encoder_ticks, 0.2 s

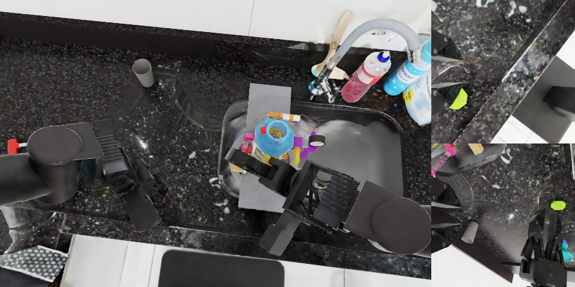R joints -75 -55 114 -134 42 23 20, 353 33 200, 42 70 -58, 9 60 80, 23. L joints -77 71 -114 -123 -17 2 -54, 265 215 72, -8 -18 -98, -62 78 -10, 31. Camera 160 48 884, 31 4 -95, 12 -99 0
1192,1419,3346,523,2530,2304,2278,23,1172,2858,750,650,1850,2075,1439,31

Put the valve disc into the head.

1256,1433,3345,515,2549,2380,2240,24,1173,2875,727,613,1776,2098,1412,31
